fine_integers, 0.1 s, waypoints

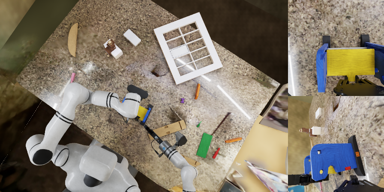R 260 -91 57, 24 83 -50, -13 -49 -86, 3. L 267 2 99, -17 -1 -99, 5 -100 0, 22. Camera 292 -54 1163, 10 5 -99, 48 -88 1
26007,-9128,5743,-20850,2871,-1729,300,26716,246,9914,31213,699,-2634,2189

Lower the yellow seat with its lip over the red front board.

26038,-9203,5784,-20820,2793,-1621,388,26348,208,9722,31262,606,-2214,0
